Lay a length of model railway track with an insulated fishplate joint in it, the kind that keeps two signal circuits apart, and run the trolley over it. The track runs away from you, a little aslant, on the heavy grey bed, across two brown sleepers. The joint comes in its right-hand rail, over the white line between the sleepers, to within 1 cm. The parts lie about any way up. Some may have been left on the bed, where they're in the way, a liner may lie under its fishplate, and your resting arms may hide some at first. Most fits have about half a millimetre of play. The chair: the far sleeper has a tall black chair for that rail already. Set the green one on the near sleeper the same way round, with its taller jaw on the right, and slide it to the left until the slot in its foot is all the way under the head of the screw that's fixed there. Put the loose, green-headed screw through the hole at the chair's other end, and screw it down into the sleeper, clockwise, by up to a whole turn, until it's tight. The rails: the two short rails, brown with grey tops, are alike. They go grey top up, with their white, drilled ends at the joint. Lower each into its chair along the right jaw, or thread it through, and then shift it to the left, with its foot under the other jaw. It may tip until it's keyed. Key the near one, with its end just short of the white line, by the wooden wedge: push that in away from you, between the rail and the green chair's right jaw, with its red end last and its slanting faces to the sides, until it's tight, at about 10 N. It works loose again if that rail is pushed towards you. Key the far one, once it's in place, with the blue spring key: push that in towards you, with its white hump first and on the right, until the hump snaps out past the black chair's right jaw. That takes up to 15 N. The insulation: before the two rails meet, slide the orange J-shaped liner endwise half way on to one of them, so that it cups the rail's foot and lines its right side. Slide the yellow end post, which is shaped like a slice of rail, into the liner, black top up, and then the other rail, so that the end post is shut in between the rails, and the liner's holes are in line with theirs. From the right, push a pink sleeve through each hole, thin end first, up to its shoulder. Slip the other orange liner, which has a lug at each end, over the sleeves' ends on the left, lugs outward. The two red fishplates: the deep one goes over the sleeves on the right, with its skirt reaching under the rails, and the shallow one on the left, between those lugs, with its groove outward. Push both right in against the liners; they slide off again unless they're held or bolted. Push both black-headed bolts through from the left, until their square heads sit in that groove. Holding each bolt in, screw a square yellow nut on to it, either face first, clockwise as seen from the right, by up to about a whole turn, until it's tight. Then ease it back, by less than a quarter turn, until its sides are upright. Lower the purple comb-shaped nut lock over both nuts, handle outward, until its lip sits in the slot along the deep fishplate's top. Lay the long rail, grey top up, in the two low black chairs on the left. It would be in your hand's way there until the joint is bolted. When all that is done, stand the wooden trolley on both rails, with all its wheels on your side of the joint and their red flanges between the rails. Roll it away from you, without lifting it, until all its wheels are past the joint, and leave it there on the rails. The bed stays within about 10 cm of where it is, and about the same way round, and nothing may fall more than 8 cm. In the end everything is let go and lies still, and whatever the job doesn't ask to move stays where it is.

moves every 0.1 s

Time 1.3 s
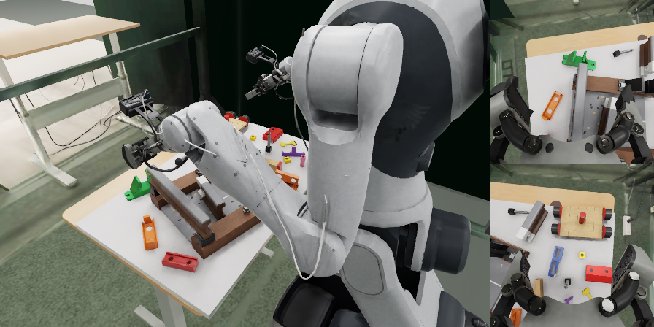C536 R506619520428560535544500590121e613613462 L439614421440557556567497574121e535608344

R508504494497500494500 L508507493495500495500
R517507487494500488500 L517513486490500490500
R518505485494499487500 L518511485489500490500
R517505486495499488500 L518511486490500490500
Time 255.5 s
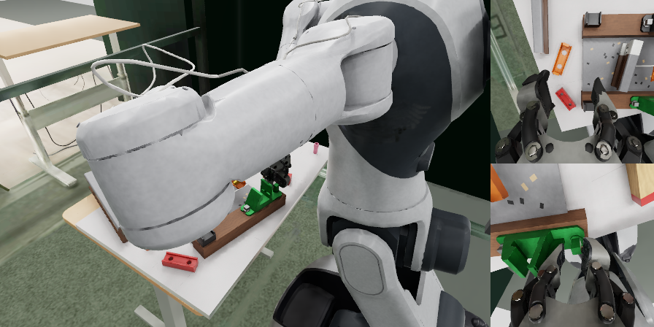C536 R523657432499600500582501557024e544553497 L447623401466586537574500567055e483540304

R502502497499489499494
R503502497499498499494e494491493
R503501497499500499478e494492494
R501500498500499500480
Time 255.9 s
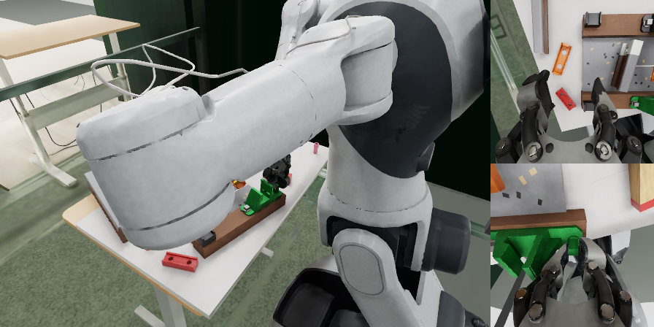C536 R524658433500600500579500562013e543551496 L447623401466586537574500567055e483540304

R499499496500500501488
R499499496499500501488
R499499496499500500488
R499499496
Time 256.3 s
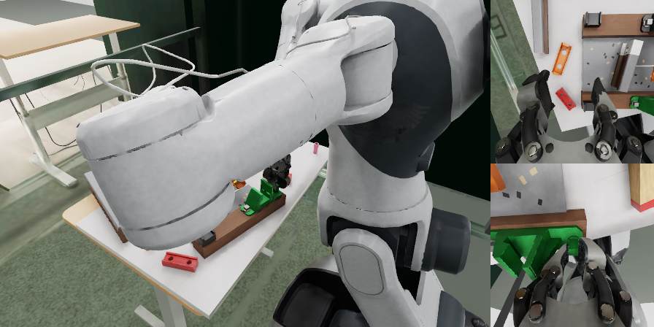C536 R524658433500600500578500562013e543551496 L447623401466586537574500567055e483540304

R499499496
R499499496
R499499496
R499499496
R499499496
R499499496
R499499496
R499499496
R499499496
R499499496
R499499496
R499499496
R499499496
R499499496
R499499497499508501490
R499499498499515501490
R499499498499517500490
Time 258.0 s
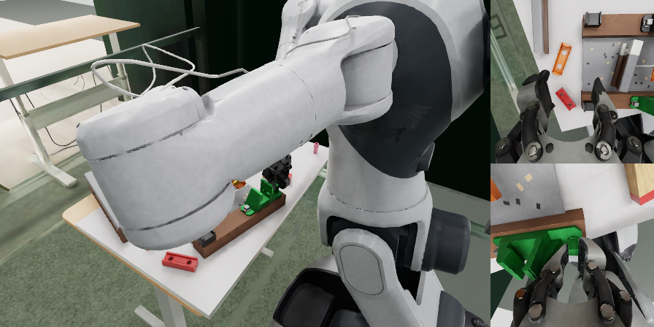C536 R524658433500600500586500550013e544552496 L447623401466586537574500567055e483540304

R499499498499518500490
R499500498499518500490
R500500497499518500490
R500499497499518501490
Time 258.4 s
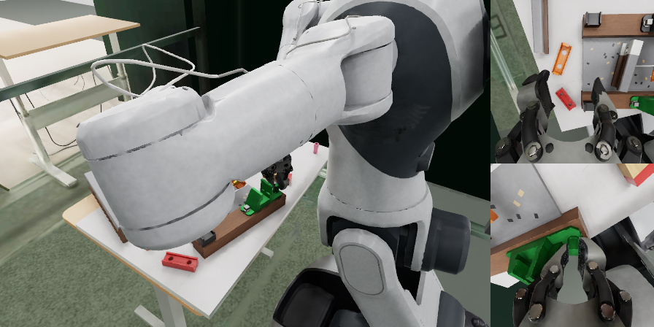C536 R524658433500600500597500526013e545554497 L447623401466586537574500567055e483540304

R499499497499517501490
R499499497499510500490
R499499497499503500490
R499499497
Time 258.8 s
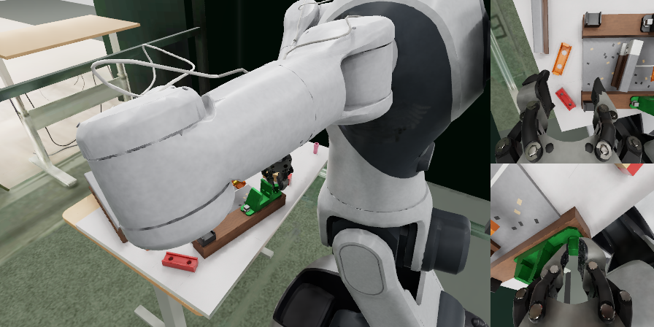C536 R524658433500600500599500515013e546556498 L447623401466586537574500567055e483540304

R499499497
R499499497
R499499497
R499499498
R500499498
R500499498
R499499498
R499499498
R500499498
R500499498
R499499498499507500490
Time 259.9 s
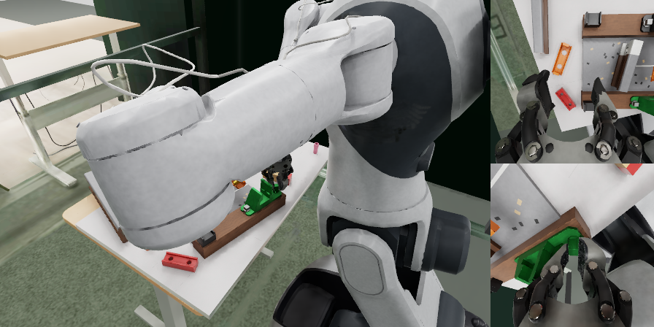C536 R524658433500600500599500512013e546556498 L447623401466586537574500567055e483540304

R500499499499515500490
R500499499499517500490
R500500499499517500490
R500500498500517500490
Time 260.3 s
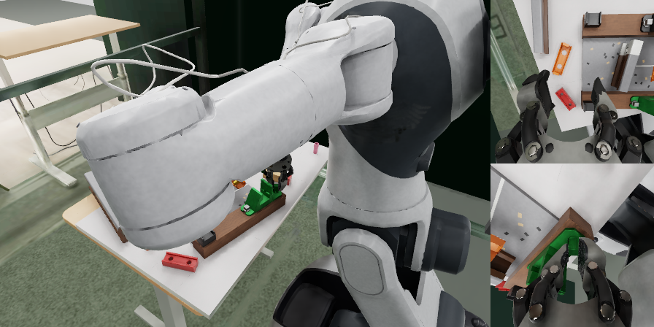C536 R524658433499600500599501487013e548559500 L447623401466586537574500567055e483540304

R500499498500517500490
R500499498499517500490
R500500499499518500490
R499499498499510500490
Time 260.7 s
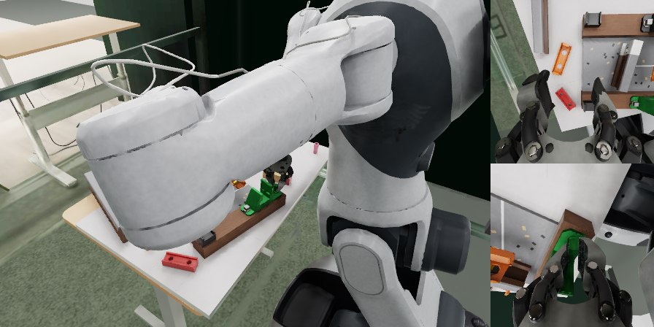C536 R524658433499600500593501464013e550562500 L447623401466586537574500567055e483540304

R499499498
Re503504501
Re503504501
hold
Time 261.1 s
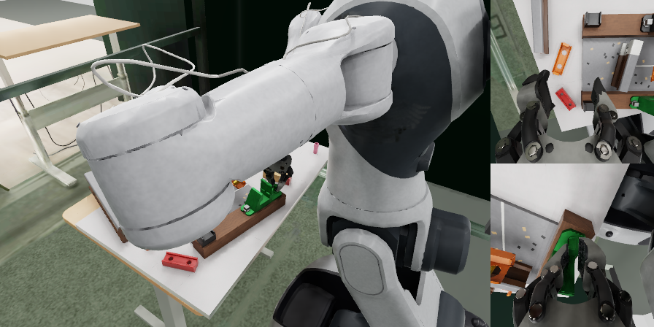C536 R524658433500600500593500463013e550563501 L447623401466586537574500567055e483540304

hold
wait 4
R500499499500507500490
R500500499500515500490
R500500499499518500490
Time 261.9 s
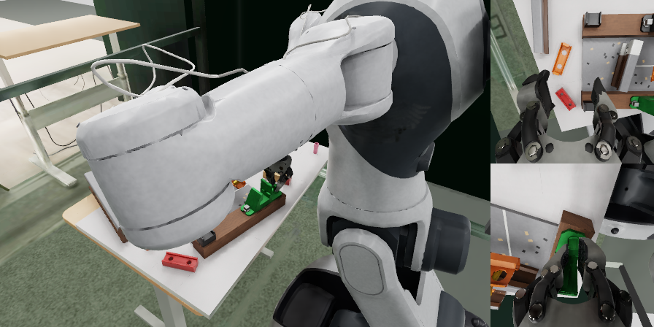C536 R524658433500600500587500450013e551565501 L447623401466586537574500567055e483540304

R500500499499517500490
R500500499500517500490
R500500499500517500490
R500500499499517500490e510514502
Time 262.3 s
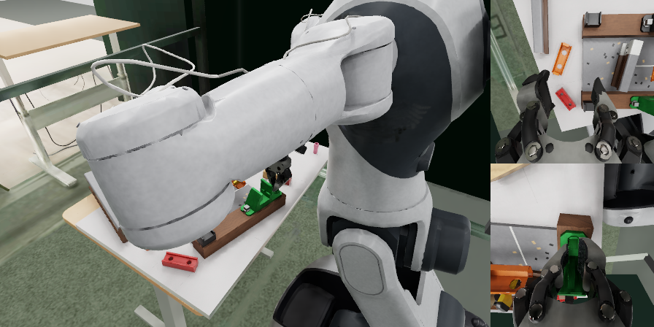C536 R524658434500600501571501430013e553568501 L447623401466586537574500567055e483540304

R500500499499518500490e511515502
R499500499499510500490
hold
hold
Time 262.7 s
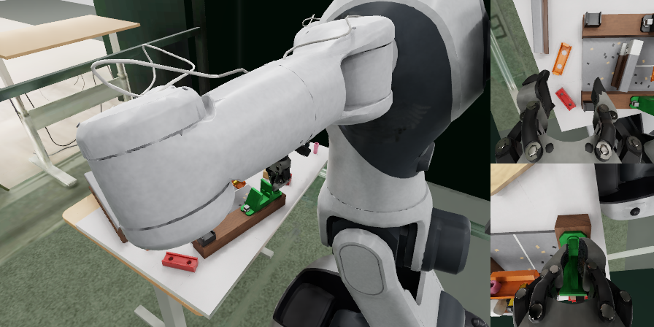C536 R524658434500600500562500422013e556571502 L447623401466586537574500567055e483540304

hold
R499500500500501501514
R499500500500501501512
R500499500500500500509
R506501502
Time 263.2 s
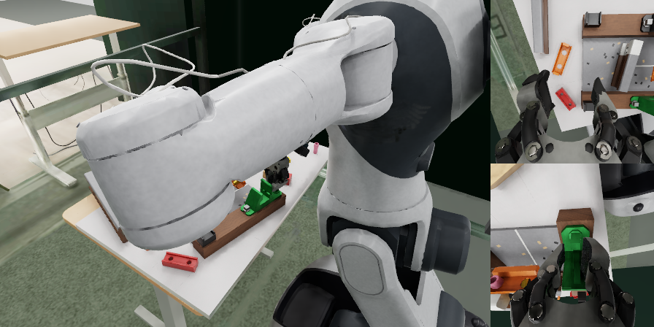C536 R522657433498600499561501421023e556571502 L447623401466586537574500567055e483540304

R506501502501491498500
R506501502501483498500
R506501502501481499500
R506502502501481499500
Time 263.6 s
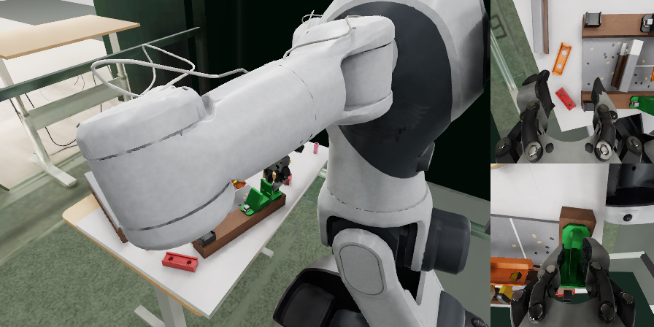C536 R522657433498600498578500437023e554568502 L447623401466586537574500567055e483540304

R506503502502481498500
R506503503502481498500
R505503503502480499500
R505503504502481499500
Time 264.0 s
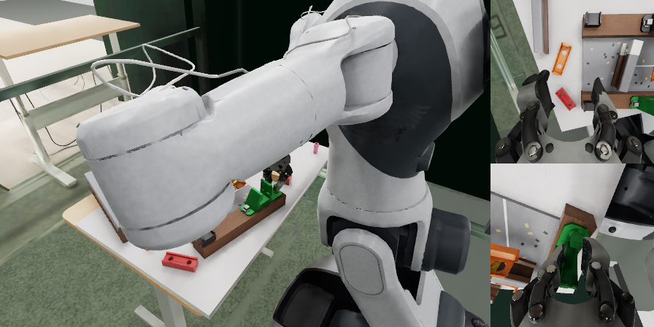C536 R523657432499600498592501462023e552565501 L447623401466586537574500567055e483540304

R505503504502481499500
R504503504502481499500
R504503505502481499500
R504503505501481499500
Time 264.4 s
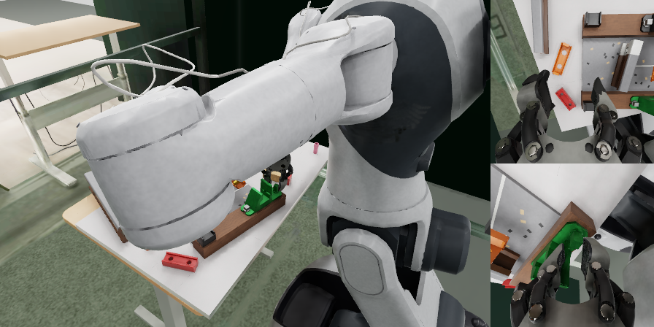C536 R523657432499600498599501489024e550562500 L447623401466586537574500567055e483540304

R504503505502481499500
R503503506502481500500
R503503505502481500500
R502503506502482500500
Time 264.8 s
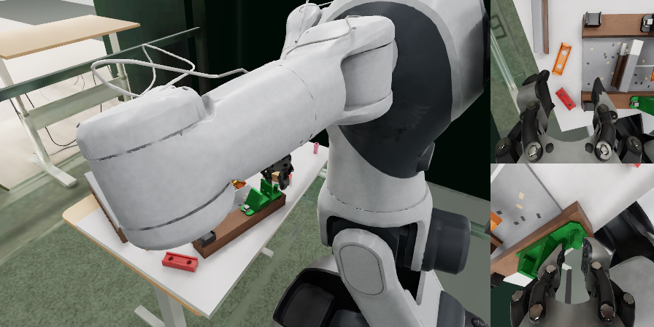C536 R523657431499600497598501518024e548558500 L447623401466586537574500567055e483540304

R502503506502481500500
R502503506502481500500
R501503506502482500500
R501503505502482500500
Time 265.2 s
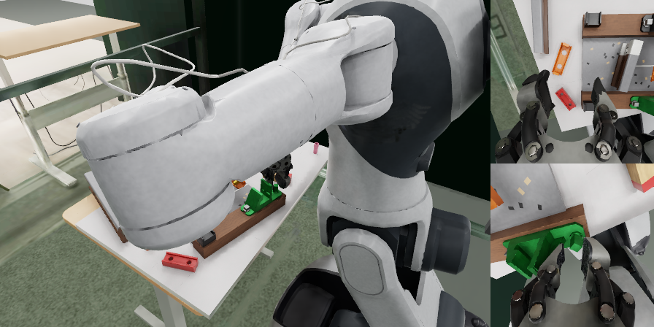C536 R523657432499600498589502545024e546556499 L447623401466586537574500567055e483540304

R502504504502481500500
R501504504502481500500
R501504504502490500494e492488492
R500504505502498500494e492487492
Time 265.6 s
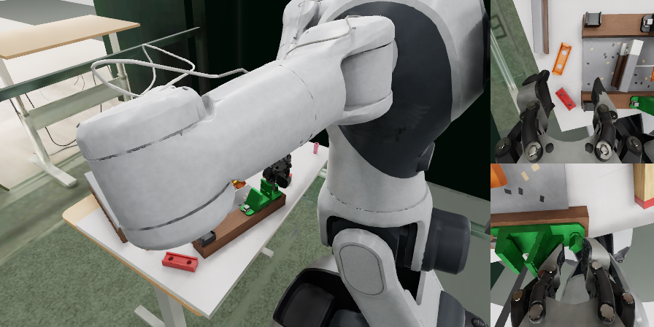C536 R524657431500600498579501562023e544553497 L447623401466586537574500567055e483540304

R500504505502500500477
R499503504501501500479
R498503503501501501483
R498503503501501501483
R498503503501501501483
R498503503
R498503503
R498503503
R498503503
R498503503
R498503503
R498503503
R498503503
R498503503
R498503503
R498503503
R498503503
R498503503
R498503503
R498503503
R498502502501501501514
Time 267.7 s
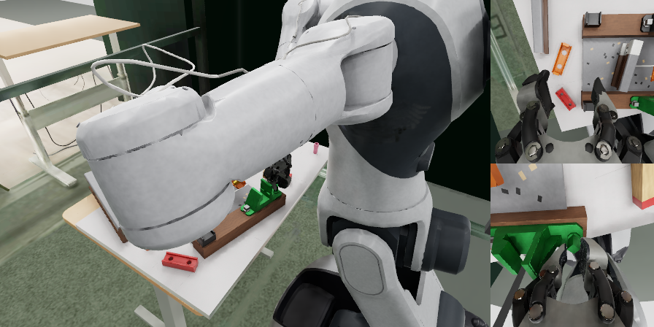C536 R524658432501600498578501562018e544551496 L447623401466586537574500567055e483540304

R499502501501501501507
R499502502501500501505
R501502503e497496497
R501502503e497496497
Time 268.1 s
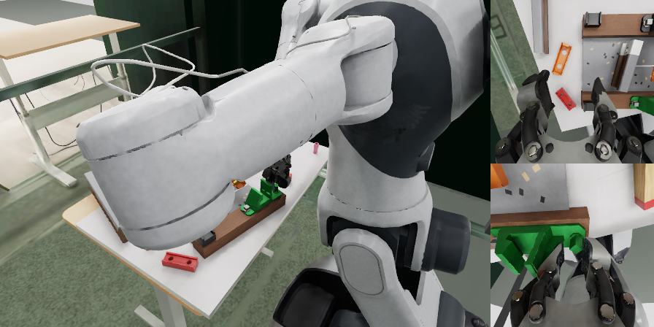C536 R524658431499600498578501562025e543551496 L447623401466586537574500567055e483540304

R501502503
R502502503
R502502503
R502502503
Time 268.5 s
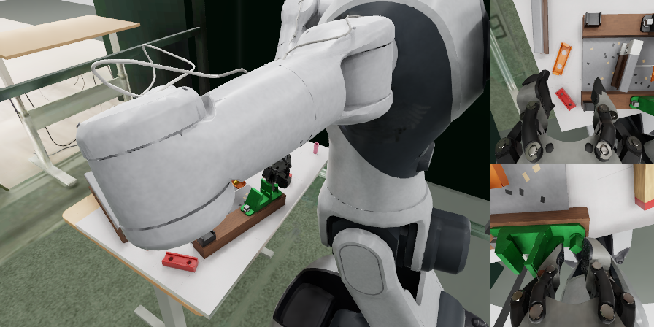C536 R524658432499600498578502562025e543550495 L447623401466586537574500567055e483540304

R502502503
R502502503
R501501502
R501501501
hold
R501501501
R502501501
R502501501
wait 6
R500500500500508499500
R500500500500515499500
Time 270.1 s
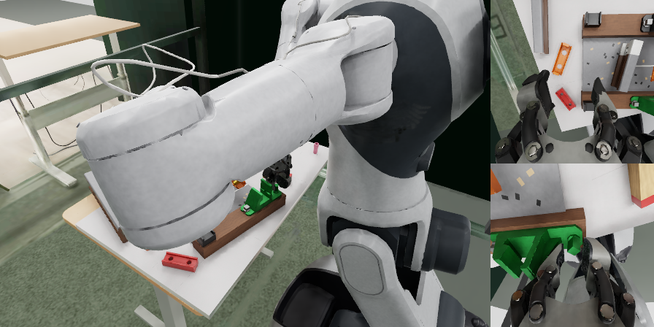C536 R524658432500600500583500556025e543551495 L447623401466586537574500567055e483540304

R499500499500517500500
R500500499499517500500
R500500499499517500500
R500499500500517500500
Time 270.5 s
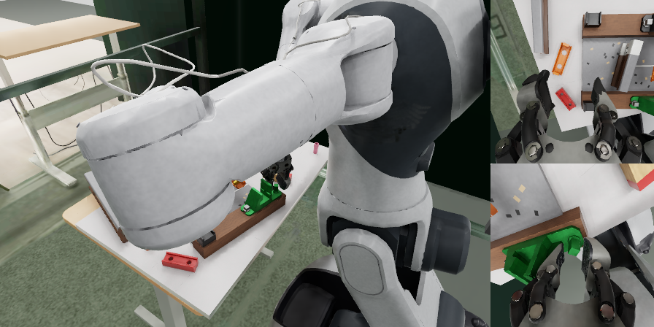C536 R524658433500600500595500533025e544553497 L447623401466586537574500567055e483540304

R500499499500517500500
R500500498499517500500
R500500498499517500500
R500500499499517500500
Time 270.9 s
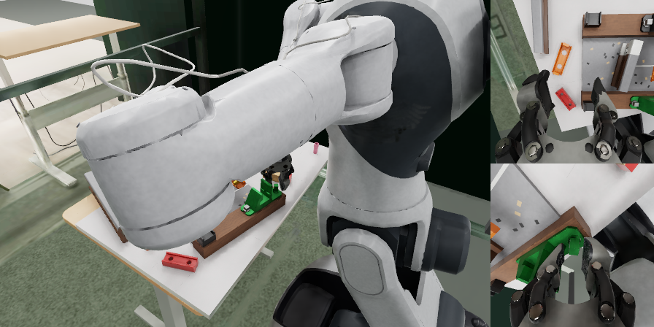C536 R524658433499600500600501508025e546555498 L447623401466586537574500567055e483540304

R500500499499517500500
R500500499499517500500
R500500498499509500475
R501500499500502500475
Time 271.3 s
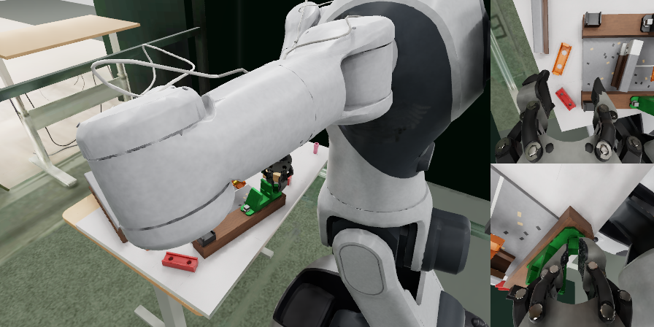C536 R524658433499600500600501490013e547558499 L447623401466586537574500567055e483540304

R500499499500501500487
R500499499500500500488
R500499499500500500488
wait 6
R500500499499508500490
R500500500499516500490
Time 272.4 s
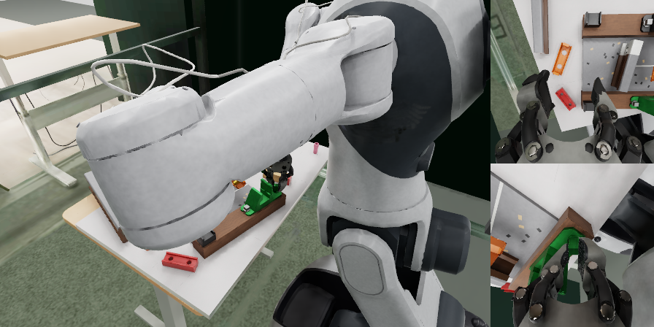C536 R524658433499600500598501482013e548559499 L447623401466586537574500567055e483540304

R500500500499518500490
R500500499500517500490
R500500499500517500490
R500500499499518500490e510516505
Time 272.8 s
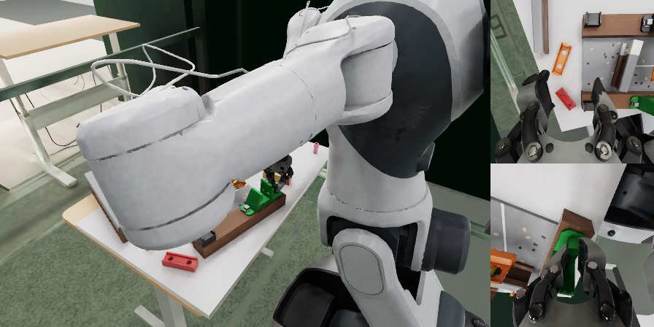C536 R524658433499600501590501457013e549562500 L447623401466586537574500567055e483540304

R500500499499510500490e509513504
hold
hold
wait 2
R500500500499508500490
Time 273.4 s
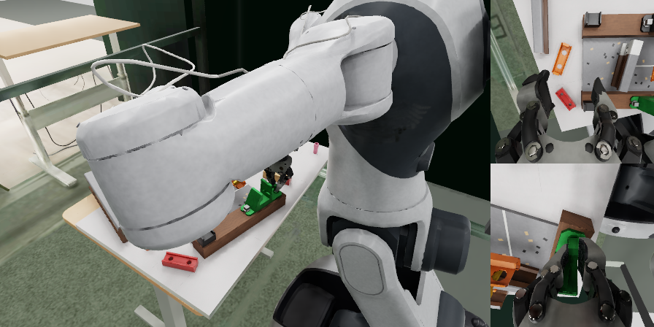C536 R524658433499600500586501450013e552565501 L447623401466586537574500567055e483540304

R500500500499516500490
R500500500500518500490
R500500500500517500490
R500500499500517499490
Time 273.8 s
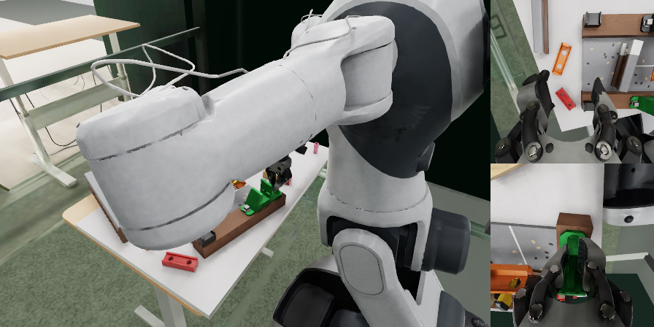C536 R524658433499600500571501429013e554568502 L447623401466586537574500567055e483540304

R500500499500518499490e509514501
R500500499499510500490e508511501
R500500499499503500490
hold
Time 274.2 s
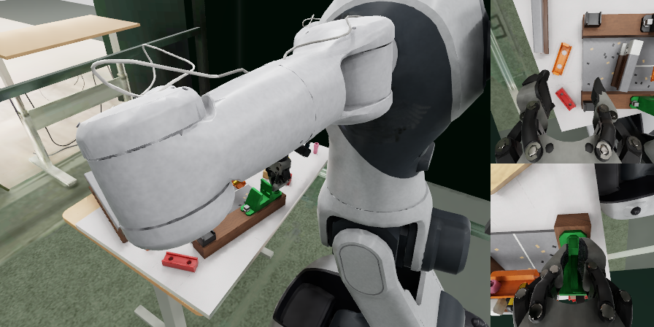C536 R524658433500600500562500421013e556571502 L447623401466586537574500567055e483540304

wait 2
R500500500500501500514
R500500500500500500512
R500499500500500500509
R500499501
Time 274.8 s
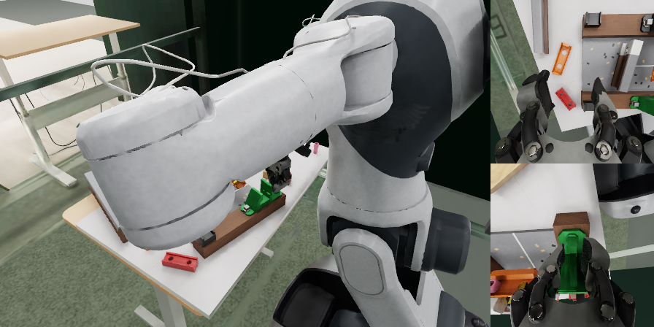C536 R524658433500600499561500421023e556571502 L447623401466586537574500567055e483540304

R500499502501491500500
R500499503501483500500
R499500504501481501500
R498501504501481501500
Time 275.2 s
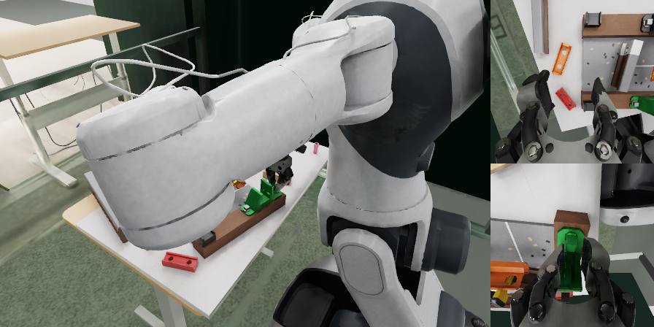C536 R524657432500600498578499437023e554569502 L447623401466586537574500567055e483540304

R499501503501481501500
R498501504501481501500
R499501504502481501500
R498501504502481501500
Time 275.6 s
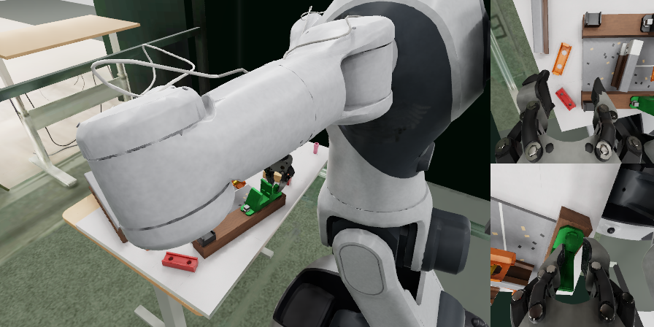C536 R524657432500600499592500461023e552565501 L447623401466586537574500567055e483540304

R498501503501481500500
R498501504501481500500
R498501504501481501500
R498501504501481501500
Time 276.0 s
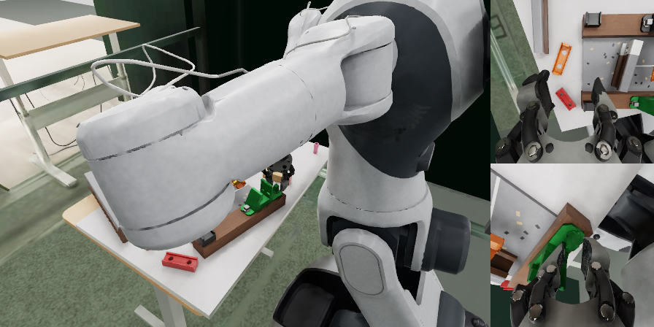C536 R524657432500600498599500489023e550562500 L447623401466586537574500567055e483540304

R499501504502481501500
R499501504502481501500
R499501504501481500500
R499501504501481500500
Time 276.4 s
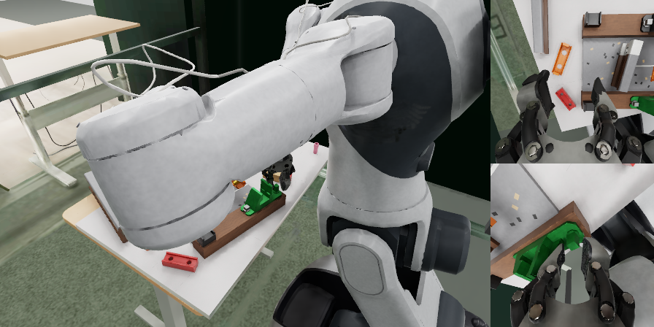C536 R524657431500600498599500517023e548559499 L447623401466586537574500567055e483540304

R498501505501481501500
R498501504501481501500
R499501504502481501500
R499502504502481501500
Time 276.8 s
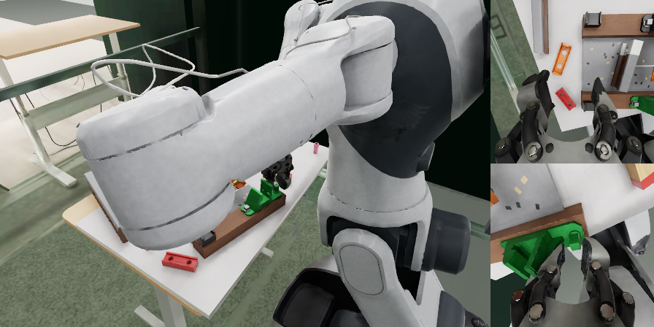C536 R524657431500600498590501544023e546556498 L447623401466586537574500567055e483540304

R499502504501481500500
R499503505501481500500
R498503505502489501495e493487494
R499503505502497500495e492487493
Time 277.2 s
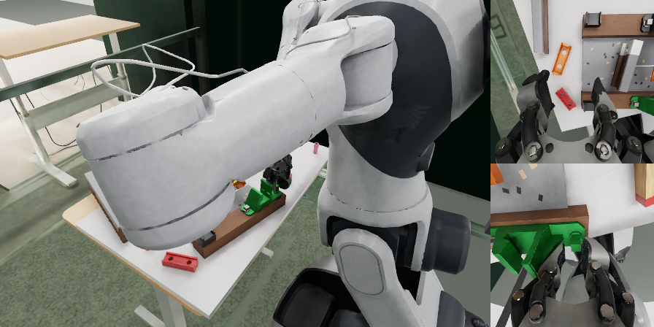C536 R524658431500600498579501561021e544553497 L447623401466586537574500567055e483540304

R498502505502499500478
R498501505501500501480
R496501504501500502488
R496501504501500501488
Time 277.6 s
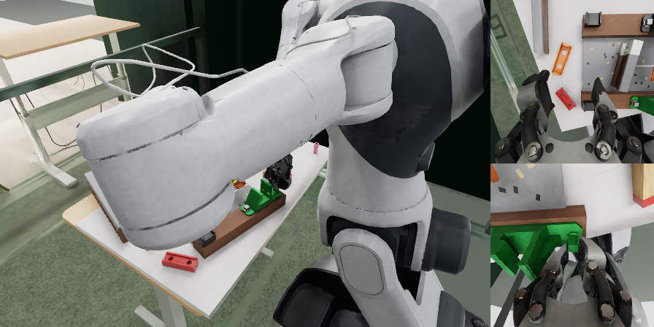C536 R525658431501600499579500562013e543552496 L447623401466586537574500567055e483540304

R496500503501500501488
R496500504
R496501503
R496501503
R496500503
R496500503
R496501504
R496501504
R496500504
R496500504
R496501504
R496501503
R496500504
R496500504
R496501503
R496501504
R497500503501508501490
R498500502501516501490
R498500502500517501490
R498500502500517501490
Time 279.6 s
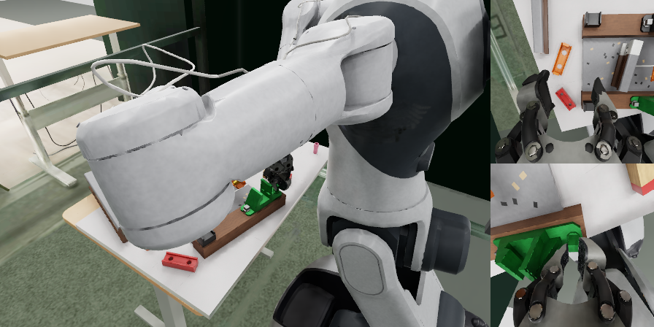C536 R525658431500600499590501544013e544553497 L447623401466586537574500567055e483540304

R498500502500518500490
R498501502500518500490
R499501502500517500490
R499501502501517500490
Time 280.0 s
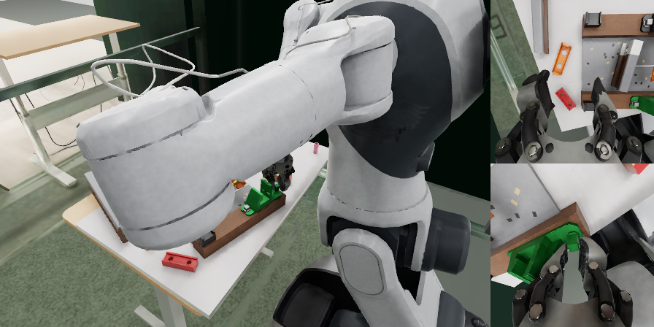C536 R524658431499600499598501520016e546556498 L447623401466586537574500567055e483540304

R499501503501510500490
R500501503
R500501503
R500501503
R500501503
R500501503
R500501503
R500501503
R500501503
R500501503
R500501503
R500501503
R500501503
R500501503501500500514
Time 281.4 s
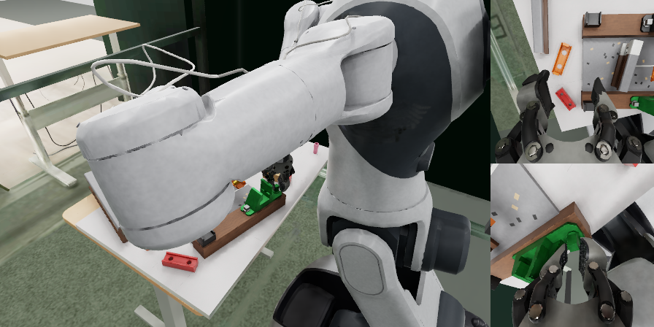C536 R524658431499600499599501514017e546557498 L447623401466586537574500567055e483540304

R500501503501500500507
R500501502
hold
hold
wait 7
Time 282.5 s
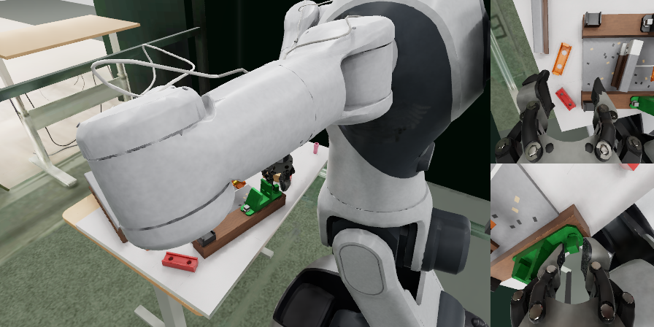C536 R524658432499600500599501514023e546556498 L447623401466586537574500567055e482540305

R500495500 L508509509497503495489
R500490500 L516517519494505491489
R498488500 L514515520495504492493
R497482503 L514516520494504492500
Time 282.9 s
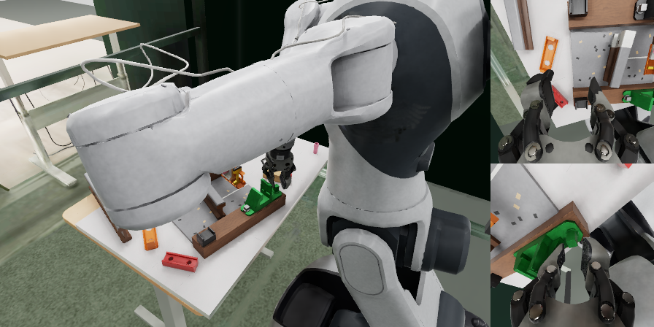C536 R525655432500600500599500514023e546554499 L453629407478592532577496563045e476542313

R498475506 L516519521493504491500
R497477506500499501500 L515516519495504493500
R497480516502494503500 L513516517495504493500
R498480527504490504500 L516518517493504491500
